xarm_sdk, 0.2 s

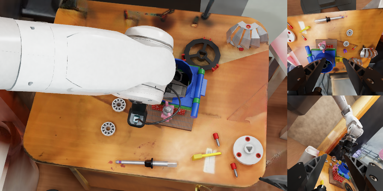R 204 -189 215, 37 93 8, 69 -33 64, 51. L 427 1 172, 27 -3 -96, 24 97 4, 50. Camera 95 19 924, 39 -1 -92, -2 -100 0
right.set_servo_cartesian([204.4, -188.5, 215.5, 83.3, -49.7, 163.4])
right.set_gripper_position(526)
left.set_servo_cartesian([427.2, 0.7, 171.6, 177.5, 15.8, 165.3])
left.set_gripper_position(517)

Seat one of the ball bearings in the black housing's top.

left.set_servo_cartesian([425.7, 12.3, 165.6, 177.7, 14.8, 165.5])
left.set_gripper_position(520)
